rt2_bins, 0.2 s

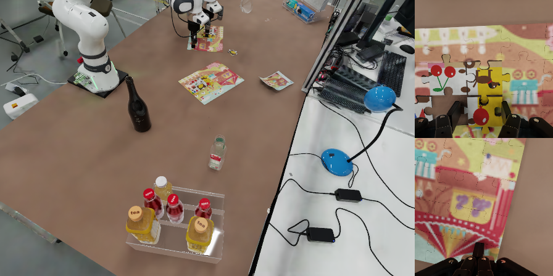R 238 18 16, -2 0 -100, 58 -81 -1, 0. L 250 199 14, 0 1 -100, 38 -92 -1, 59. Camera 851 -1140 873, -20 53 -82, 90 44 6

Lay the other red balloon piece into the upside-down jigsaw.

0 128 128 128 128 128 128 254 128 128 128 128 128 128 45
